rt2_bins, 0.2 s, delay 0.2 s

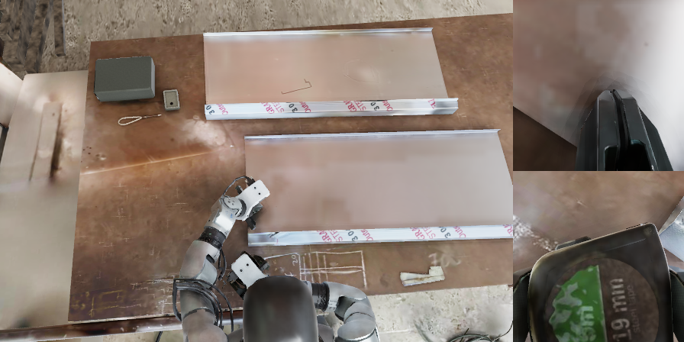R 204 75 33, 58 41 -70, 61 -79 4, 72. L 377 22 13, 26 -55 -79, -86 -51 8, 0. Camera 36 50 1126, 38 -2 -93, -4 -100 0

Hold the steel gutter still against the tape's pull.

0 128 128 128 128 128 128 158 126 129 125 125 126 127 255
